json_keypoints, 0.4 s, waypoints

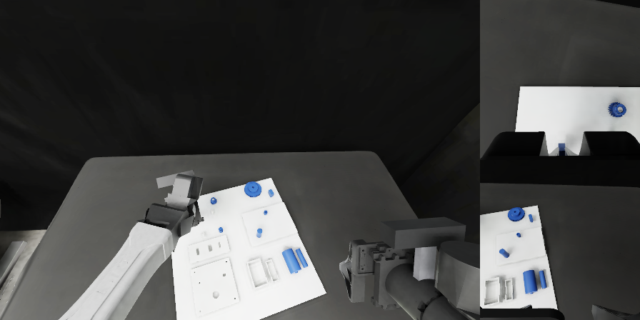R 338 -250 214, 73 0 -68, 1 -100 1, 73. L 529 127 47, 58 16 -80, 25 -97 -2, 6. Camera 269 -7 642, 63 -4 -77, -6 -100 1
{"right": {"points": [250.3, -249.9, 296.3, 337.4, -203.5, 213.8, 338.3, -296.2, 214.7]}, "left": {"points": [459.6, 107.4, 143.2, 532.2, 113.9, 46.9, 525.7, 139.3, 47.4]}}

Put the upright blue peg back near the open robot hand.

{"right": {"points": [250.3, -249.9, 296.3, 337.5, -203.6, 213.9, 338.4, -296.0, 214.7]}, "left": {"points": [471.7, 107.6, 142.4, 547.5, 115.9, 49.3, 542.6, 135.3, 49.2]}}
